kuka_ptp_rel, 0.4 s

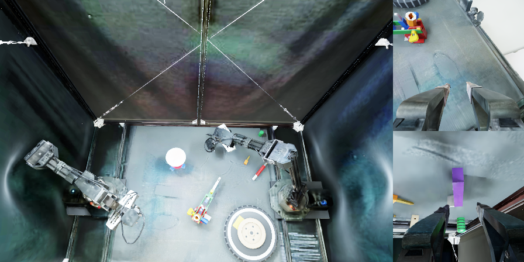R joints -36 29 -1 -24 79 -46, 310 -196 49, 18 -45 -87, 94 34 2, 36. L joints -31 -43 43 1 57 0, -120 252 223, -27 -47 -84, -86 52 -1, 22. Camera -213 27 1238, 44 -1 -90, 1 -100 2

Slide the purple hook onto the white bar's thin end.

R: PTP_REL {A1 -0.48, A2 0.88, A3 1.25, A4 -0.40, A5 -2.10, A6 0.50}
R: GRIP(35.5)
L: GRIP(22.7)
